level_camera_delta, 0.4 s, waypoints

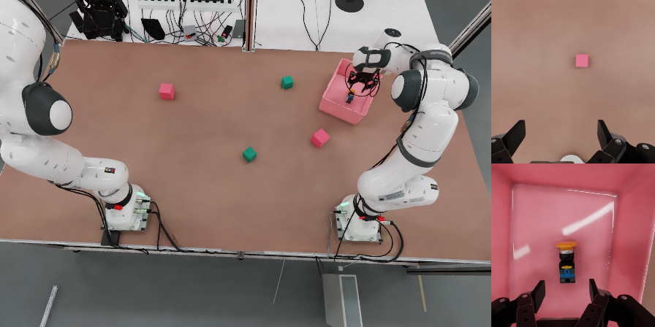R 610 1092 900, 0 100 0, 94 0 -35, 62. L -466 660 817, -2 100 5, 100 3 -8, 89. Camera 1199, 2 92 39, 100 -2 0

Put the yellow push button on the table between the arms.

R497577503500500500501
